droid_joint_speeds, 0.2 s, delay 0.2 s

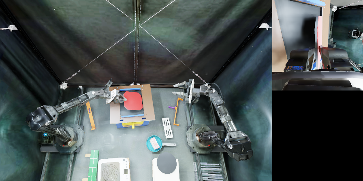R joints -81 -31 40 68 61 94, 251 -243 306, 28 86 -42, 95 -31 -1, 40. L joints 44 -6 34 -76 32 5, 216 72 207, 9 -86 -50, 4 -50 87, 5. Camera -223 18 1238, 45 -2 -90, 0 -100 2

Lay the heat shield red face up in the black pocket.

[0.00, 0.00, 0.00, 0.00, 0.00, 0.00, 0.34, -0.08, 0.00, -0.20, 1.17, 0.02, -1.16, 0.74]
